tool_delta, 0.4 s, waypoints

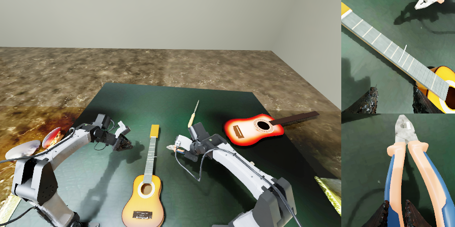R 86 686 400, -34 87 36, 37 -23 90, 17. L -217 689 437, 76 65 8, 42 -40 -81, 36. Camera 857, 0 71 70, 100 -1 0

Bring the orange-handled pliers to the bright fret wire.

R549500519522495467483 L551509570463513535499
